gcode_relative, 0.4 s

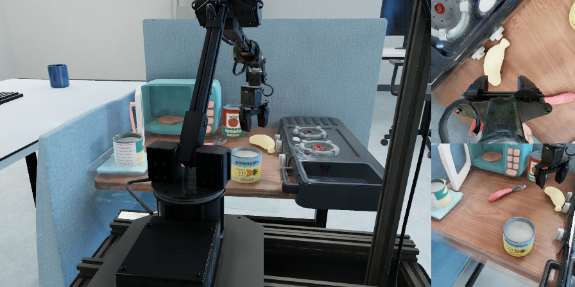R 429 -75 59, 1 -1 -100, -76 65 -1, 48. Camera -401 -90 302, 93 13 -34, 13 -99 0

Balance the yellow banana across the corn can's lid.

G91 G1 X5.3 Y-10.4 Z-3.1 A-0.1 B0.1 C-2.2 S48.1
